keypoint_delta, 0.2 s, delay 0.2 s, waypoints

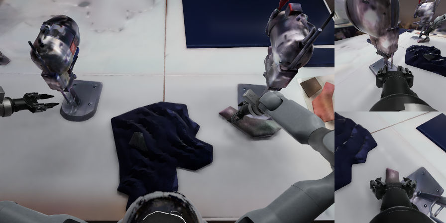R 355 1052 595, -25 90 37, 63 -13 77, 101. L -493 910 573, 63 57 52, 64 0 -77, 49. Camera 1101, 2 87 49, 100 -2 0

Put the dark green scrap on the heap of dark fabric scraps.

R498511507497499496501498504 L499500500497500504503500497
